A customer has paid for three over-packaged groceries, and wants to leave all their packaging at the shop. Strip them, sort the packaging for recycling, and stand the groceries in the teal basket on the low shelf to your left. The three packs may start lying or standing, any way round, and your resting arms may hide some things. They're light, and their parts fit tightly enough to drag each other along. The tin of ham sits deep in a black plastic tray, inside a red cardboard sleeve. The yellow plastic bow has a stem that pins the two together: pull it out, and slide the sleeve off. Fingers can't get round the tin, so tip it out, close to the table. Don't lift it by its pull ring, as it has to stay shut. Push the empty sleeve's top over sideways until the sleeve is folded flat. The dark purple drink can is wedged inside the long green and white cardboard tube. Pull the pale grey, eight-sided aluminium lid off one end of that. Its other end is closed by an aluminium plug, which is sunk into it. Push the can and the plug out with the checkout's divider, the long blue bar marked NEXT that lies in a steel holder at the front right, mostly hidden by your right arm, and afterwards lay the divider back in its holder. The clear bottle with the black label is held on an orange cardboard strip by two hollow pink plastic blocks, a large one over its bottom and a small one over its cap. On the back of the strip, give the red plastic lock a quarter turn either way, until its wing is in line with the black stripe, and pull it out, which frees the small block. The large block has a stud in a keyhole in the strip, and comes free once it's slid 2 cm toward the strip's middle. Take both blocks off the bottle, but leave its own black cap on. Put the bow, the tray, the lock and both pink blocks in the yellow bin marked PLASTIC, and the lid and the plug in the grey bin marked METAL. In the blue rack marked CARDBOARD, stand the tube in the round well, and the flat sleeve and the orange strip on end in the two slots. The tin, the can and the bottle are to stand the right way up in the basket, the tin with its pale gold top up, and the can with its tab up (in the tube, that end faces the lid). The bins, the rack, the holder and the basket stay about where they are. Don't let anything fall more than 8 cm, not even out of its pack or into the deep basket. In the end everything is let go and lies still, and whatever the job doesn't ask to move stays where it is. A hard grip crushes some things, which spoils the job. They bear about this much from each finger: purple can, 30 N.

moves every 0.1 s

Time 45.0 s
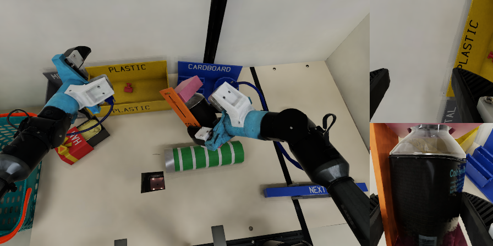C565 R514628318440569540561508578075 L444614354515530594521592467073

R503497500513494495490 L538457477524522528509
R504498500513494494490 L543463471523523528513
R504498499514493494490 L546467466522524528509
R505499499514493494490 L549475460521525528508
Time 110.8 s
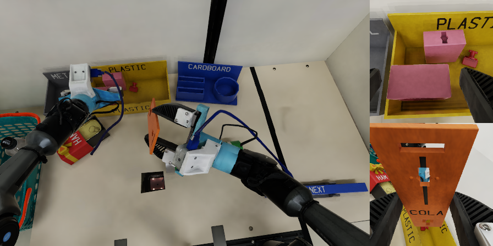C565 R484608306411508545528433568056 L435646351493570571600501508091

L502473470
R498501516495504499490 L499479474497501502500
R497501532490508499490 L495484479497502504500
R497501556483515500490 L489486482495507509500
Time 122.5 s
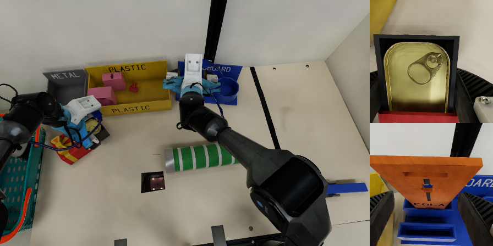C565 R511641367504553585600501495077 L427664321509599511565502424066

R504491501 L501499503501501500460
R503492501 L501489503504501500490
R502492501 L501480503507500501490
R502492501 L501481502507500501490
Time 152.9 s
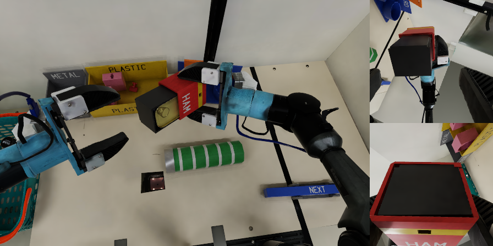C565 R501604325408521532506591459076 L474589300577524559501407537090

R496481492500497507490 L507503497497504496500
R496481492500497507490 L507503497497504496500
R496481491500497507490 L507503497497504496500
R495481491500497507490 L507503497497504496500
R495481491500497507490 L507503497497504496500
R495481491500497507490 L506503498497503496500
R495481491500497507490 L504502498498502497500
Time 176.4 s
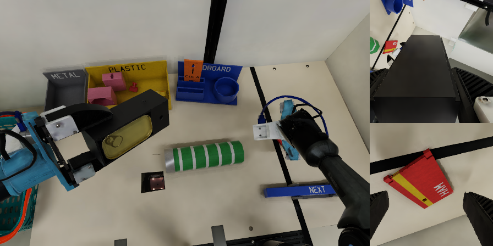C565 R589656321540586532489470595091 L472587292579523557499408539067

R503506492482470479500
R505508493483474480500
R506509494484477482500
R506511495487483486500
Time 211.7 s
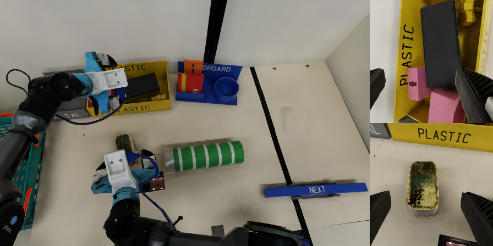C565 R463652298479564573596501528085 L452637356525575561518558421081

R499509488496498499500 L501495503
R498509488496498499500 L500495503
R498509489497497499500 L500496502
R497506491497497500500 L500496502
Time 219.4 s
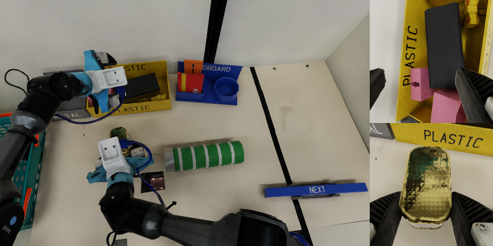C565 R458653305477568569595501531052 L452636357526574562520559422081

R517487508495507505490 L502493490496491489500
R528481509490511508490 L502488481493485480500
R537480508486513510490 L503487474490480474500
R541481504483514511490 L505487469487478471500
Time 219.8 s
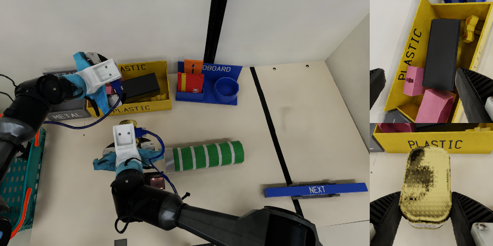C565 R467645308478573565597514518052 L453630351530572563545547424081

R540483500482514511490 L506487468485477470500
R536485494481513512490 L509487466484478469500
R533486491481512513490 L511488465484478469500
R529488487482511514490 L513489463483479468500
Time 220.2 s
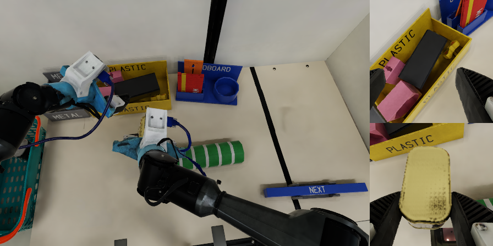C565 R480638307478582553596529496052 L455624341538569561575515436081

R526488485482510514490 L515489462482480468500
R523490483482509515490 L516489460481481468500
R520491481482508516490 L517489459480481469500
R517492479482508516490 L517489459480482469500
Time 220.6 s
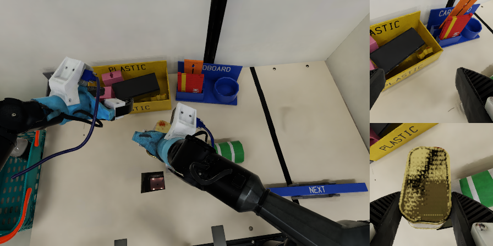C565 R489633302469587540588541477052 L460618328548565558586475456081

R514493477482508516490 L516489459479482469500
R511492476482507517490 L516489458479483469500
R508491475482507518490 L515489458478483469500
R505489475482507519490 L515489459477484469500
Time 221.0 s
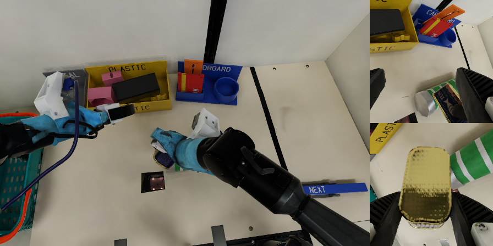C565 R494629294457587526577550460052 L465612314558559556578439484081

R502487475483507520490 L515490459477484469500
R499484476484506521490 L515491459476485469500
R498482477485506521490 L515491459476486470500
R496479480487506522490 L514492460475487470500
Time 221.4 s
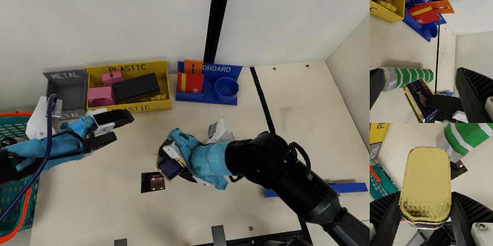C565 R496624286441580515562556446052 L470607301567551554552416515081

R495476482488506522490 L514492460474488470500
R493473485489507523490 L514493461473489470500
R493470487490507523490 L514494461473490470500
R493467490492507524490 L514495463473491470500
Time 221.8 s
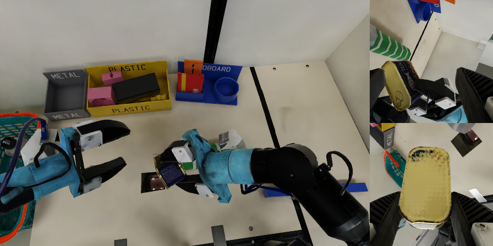C565 R496615281425566512545562436052 L474603288575541552517412545081

R494465491493506525490 L514495464473492471500
R494463493494506525490 L514496469475494474500
R495461494494506525490 L514497473477496477500
R496465495495505522490 L512499481484498484500
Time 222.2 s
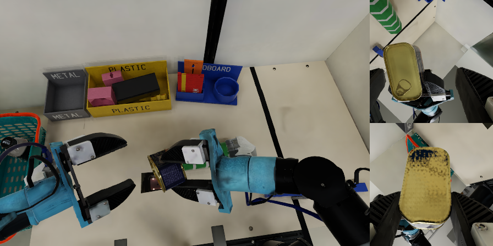C565 R495603278412546514524568430052 L478600279580532550488426566081

R497470497496504519490 L511501486489500489500
R497481499497503512490 L507503492494501495500
R497490501497502507490 L504504496496501498500
R497495502497502504490 L503505498
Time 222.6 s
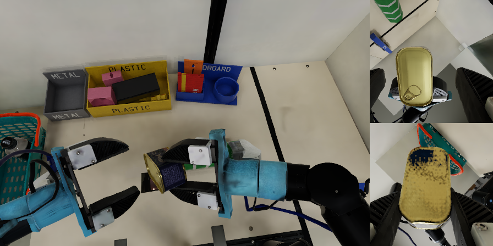C565 R495598277408537515516569430052 L479599277582529549482432571081

R497497503497501504490 L502505498
R497497503497501504490 L502505498
R497497503497501504490 L502505498
R497498503497501503490 L502505499
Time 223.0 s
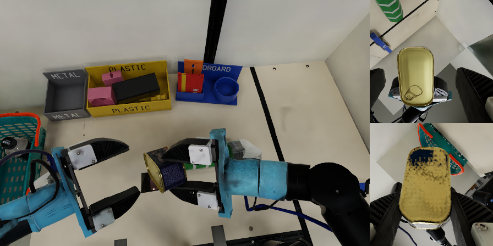C565 R495598277408537516516569429052 L480599277582529549482432571081

R497498503497502503490 L502505499
R497498503497502503490 L502505498
R497498502497501503490 L502505498
R497499502497501503490 L502505498
R497499502497501503490 L502505498
R497498502497501503490 L502505498
R497498502497501503490 L502505499
R497498502497501503490 L501504500
R497498502497501503490 L500503500
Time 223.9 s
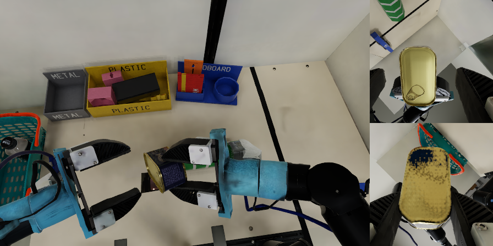C565 R495598277408537516516569429052 L480599276583529548482433572081

R497498502497501503490 L500502500
R497499502498501503490 L500502501
R498500502 L500502501
R499501503 L500502501
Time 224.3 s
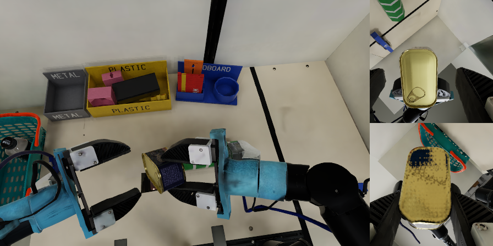C565 R494597276407535515514568428052 L480599276583529548482433572081

R499500503 L500502501
R499500503 L500502501
R499500503 L500502501
R499500503 L500502501
R499501503 L500502501
R499501504 L505504501
R500500504 L511505501499500501500
R500501503 L516508505498498502500
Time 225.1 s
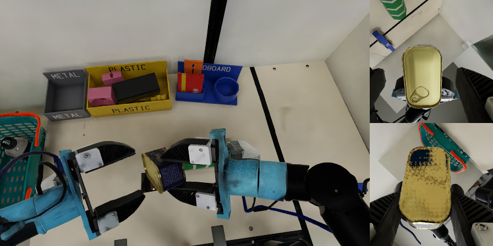C565 R494597276407534515513568428052 L483600275583530546484432572081

R499501503 L518510509497496502500
R499501503 L512508509498496502500
R500501503 L510507511498497502500
R500501503 L510506511499498502500
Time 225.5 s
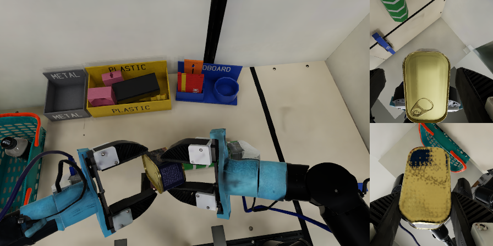C565 R494597276407534515513568428052 L488603277582533547484434573081

R499501503 L510505511499498502500
R499500503 L509503511
R500500503 L506501509
R500500503 L505500508
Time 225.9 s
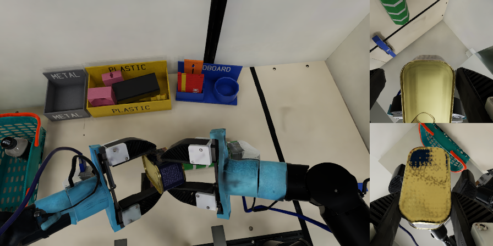C565 R494597276407534515513568428052 L491605279581535548485434574081

R500501503 L505499508500498501500
R499500503 L506499508
R499500503 L506500508
R500501503 L504500507
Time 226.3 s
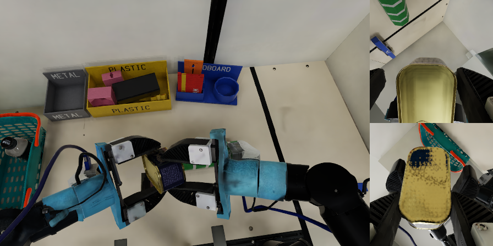C565 R494597276407534515513568428052 L493606280580536548485435574081

R500500503 L502499505
R499500503 L501497504
R499501503 L500496504501499500460
R500501503 L500496504501499500460
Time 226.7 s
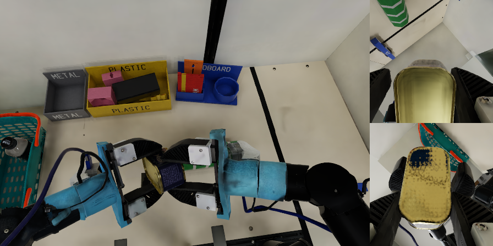C565 R494597276407534515514568428052 L493606281579536549484434574062

R500500504 L501497503500499500460
R500499505 L501499501499500500460
R500499505 L502499500499500500460
R500499505 L502499499500501500460
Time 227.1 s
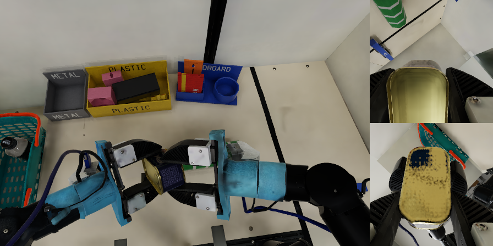C565 R494597276407534514514568428052 L493606282579536550484434573055

R500499505 L502499499
R500499505 L502499499
R500499504 L502499499
R500499504 L502499499
R500499504
R500499504
R500499504
R500499504
R500499503
R500499503
R500499503
R500499503
R500499503500501500526
R500499503500501500526
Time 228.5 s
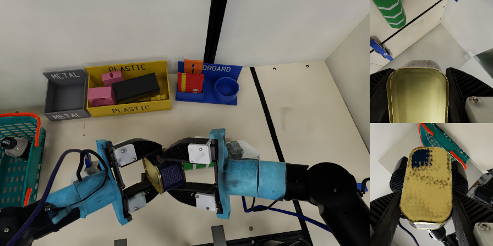C565 R494597277407534516513568428063 L493606282579536549484434574055

R500499502500501500522
R500504498499499499505 L499498501
R500505497 L499498501
R500505497 L499498501
R500505496 L499498501
R501506496 L491498502
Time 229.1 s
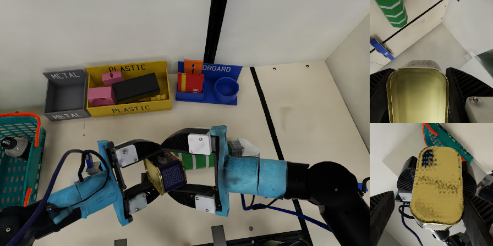C565 R494596278407533517511569428076 L493606282579536549484435574055

R501507496499499498500 L483499503
R501506496499498498500 L473504504
R501507496499498498500 L465507505
R503511500498499496500 L463511508502499501490
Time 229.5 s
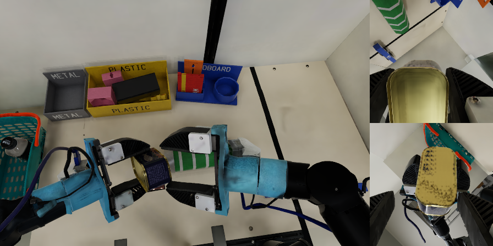C565 R494596279407532518510569428076 L485609284579537549485435575055

R505514504497501494500 L464511510503499503490
R511526513494503490500 L455515524506496512490
R516537520492506486500 L445520537508493521490
R519544521491506484500 L433524545509491528490
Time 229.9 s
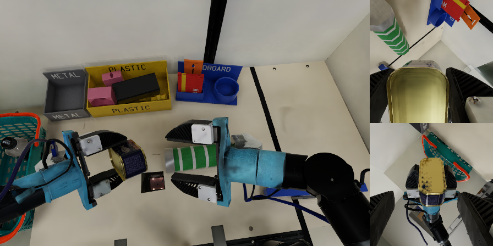C565 R497601285411540522511565425076 L470614291571545554492429570055

R521545518490506484500 L426523546510490531490
R522544516490505485506 L421522542509490532490
R523542514490505485506 L417521538507491532490
R524541512491505486506 L413520533505491532490
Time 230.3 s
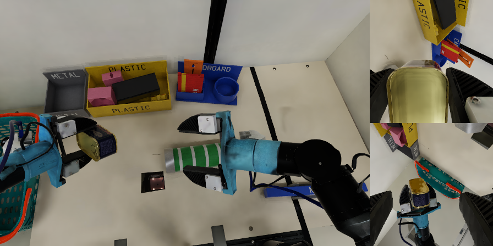C565 R503613292419554524513556418082 L446622303548562562512425565055

R525539510491505486500 L411518528504492531490
R526538509490505486505 L409516522503493531490
R527539507490505486500 L407515517501493531490
R527537506490505486500 L406513511499494531490
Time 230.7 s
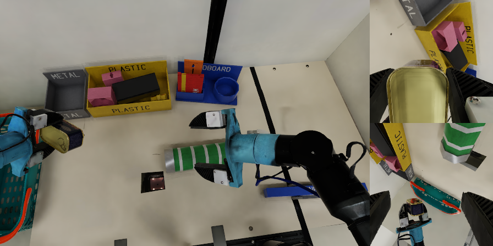C565 R511623298428565525513548413086 L419629310523573564532432566055

R527536504490504487500 L405513506498494530490
R528534503490504487500 L406513499496495529490
R529533502490504487500 L406514494495496529490
R529532501490504488505 L409519486491497527490
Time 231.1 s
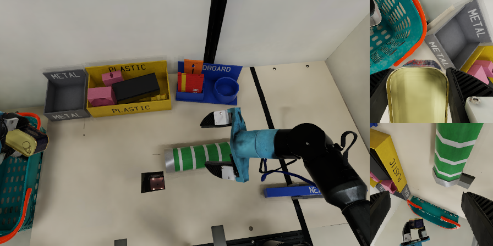C565 R518632301438575524512540409087 L390636308499581558548449572055

R529531499490504488505 L412524480489498526490
R529530498490504488500 L422535472485500521490
R529529497490504488500 L431544466482502517490
R528528496491504489500 L446553460479504511490
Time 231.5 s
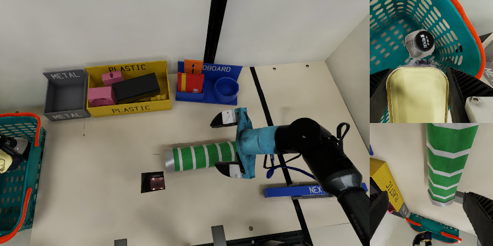C565 R526639304447582522510532406091 L368649298484590541556474578055

R527526495491504489500 L458559457477506507490
R525525495491503490500 L471563453477507503490
R524525494491503491500 L480566450477508500490
R520521494492502492500 L487564459482507499490
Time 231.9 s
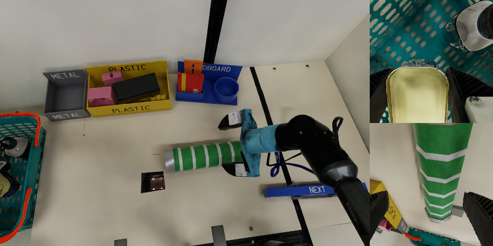C565 R533646305454587519508525403091 L361671283486597518562495578055

R515518493493501493500 L489560469487505500490
R511513492495500495500 L491556483494503502490
R508509492496500496500 L492554493498502503490
R507507492496500497500 L493546498
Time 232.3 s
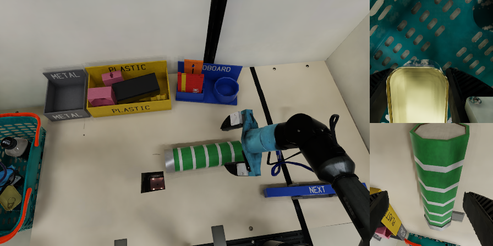C565 R534648305457588518507523403091 L360690278488599509565501576055

R506507491496499497500 L493538499
R506507491496499497500 L494528499
R506507491496499497500 L495523499
R506507491496499497500 L496520498
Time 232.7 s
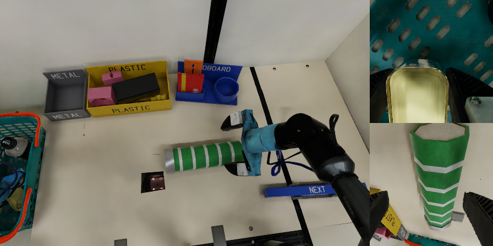C565 R534648305457588518507523403091 L359700278487599509565501576055

R506507490496499497500 L496519497
R506506491497499497500 L497513497
R506506491497499497500 L497507497
R506506490496499497500 L499507496
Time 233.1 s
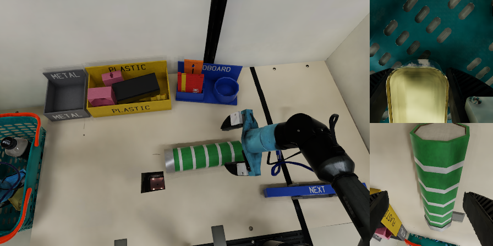C565 R535648305457588518507523403091 L358702278486599510565501576055

R506506490496499497500 L499507495
R506506490496499497500 L499507495
R506506490496499497500 L500507495
R506506490496499497500 L500507495
R504506491497499498500 L500507495
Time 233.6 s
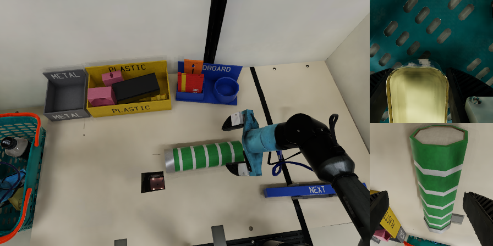C565 R536648305458589517507523403091 L358702279486598510565501576055

R502504493497499499500 L500507495
R501503493 L500507495
R501503493 L500507495
R500503494 L500507495
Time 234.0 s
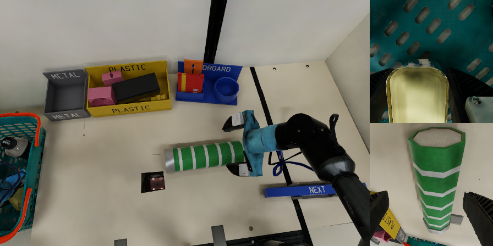C565 R536648305458589517507522403091 L358702279486598510565501576055

R500503494 L500507496
R500503494 L500507496
R500503494 L501507496
R500503494 L500507496
R500503494 L500507496
R500503495 L500507496
R500503496 L501507496
R500502497 L501507496
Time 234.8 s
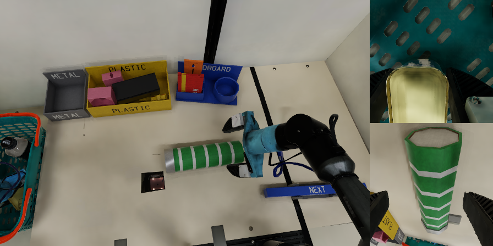C565 R536649304459590516508521402091 L358702279486598510565501576055

R500501498 L500507496
R500501498 L500507495
L500507496
L500507496
L501507496
L501507496500501500520
L500507496500501500520
L500506496500501500516
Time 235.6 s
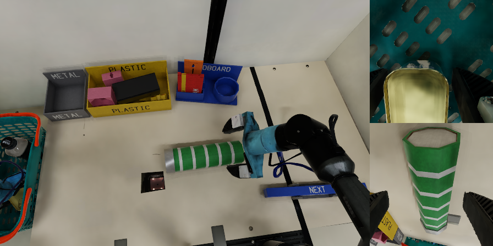C565 R536649304459590515508520402091 L358703279486598511566501575073

L501503495
L501502495
L501502495
L500501496
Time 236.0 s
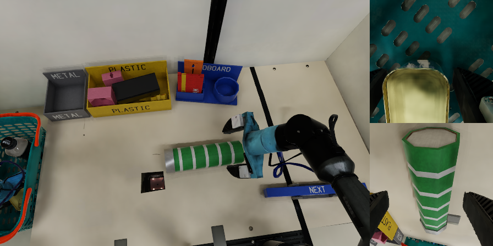C565 R536649303459590515508520402091 L358703278486598511566501575074

R495508501497499500500 L501495495
R491517501494498500500 L503488494
R488524500492498500500 L503481493
R485525501491497500500 L503477493
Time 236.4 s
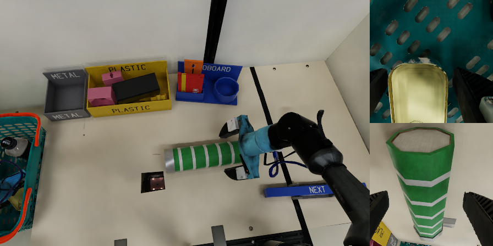C565 R534656302459591506511511401091 L358700278486598511566501575074

R484525503492498500500 L504476493
R483525504493498501500 L505475493
R484521506495499501500 L505478493
R486520504495499501500 L504481493
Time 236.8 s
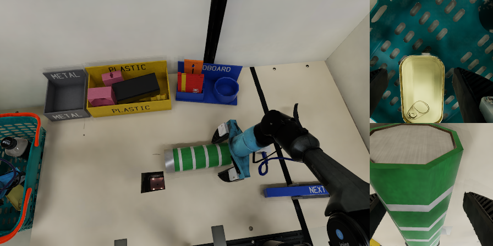C565 R531665300460591495514500401091 L359693278485598511566501575074

R489510507 L504488493
R492503509 L503494494
R494498509502501502460 L502497495
R495497509503501502460 L502498495
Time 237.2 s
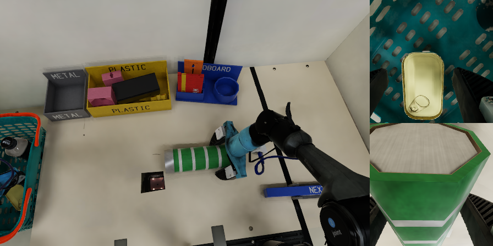C565 R529667300460591492514498401074 L359691277486598511566501575074

R496497508503501501460 L502498495
R495498507502500501460 L502498496
R496498507502500501460 L502498496
R496498508502501501460 L502499496
